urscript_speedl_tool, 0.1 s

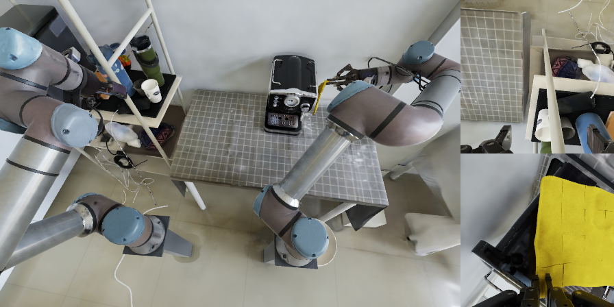R 422 668 737, -95 27 16, 2 57 -82, 9. L -412 496 514, 4 87 49, -100 0 8, 88. Camera 930, -3 87 49, 100 4 0

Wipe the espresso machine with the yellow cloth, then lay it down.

speedl(in_tool([-0.015, 0.079, -0.059, -0.44, 0.70, 0.28]), a=5) # right
rq_move(255) # right
speedl(in_tool([0.000, 0.000, 0.000, 0.00, 0.00, 0.00]), a=5) # left
rq_move(0) # left
